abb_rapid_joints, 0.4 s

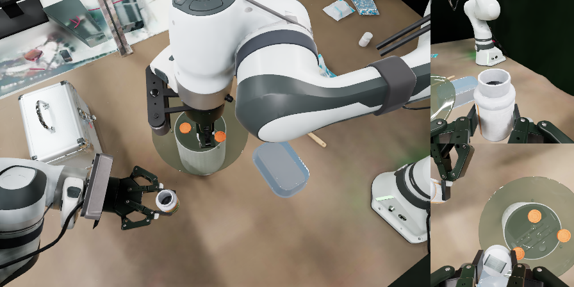R joints 17 10 41 -100 -8 109 -8, 353 -30 337, 4 2 -100, 92 -39 3, 38. L joints -17 2 -12 -137 -71 103 138, 276 108 252, -53 -77 -36, -82 57 0, 45. Camera 115 84 880, 34 -21 -92, -50 -86 1
T_ROB_R: MoveAbsJ [16.6,9.7,41.2,-99.9,-7.8,109.2,-8.1], vmax, fine, tool0;
T_ROB_R: g_MoveTo 37.8;
T_ROB_L: MoveAbsJ [-17.1,2.1,-11.9,-137.1,-71.4,102.5,137.7], vmax, fine, tool0;
T_ROB_L: g_MoveTo 44.7;

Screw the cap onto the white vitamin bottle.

T_ROB_R: MoveAbsJ [23.9,18.3,42.7,-87.9,-13.1,102.0,-5.7], vmax, fine, tool0;
T_ROB_R: g_MoveTo 0.0;
T_ROB_L: g_MoveTo 5.5;
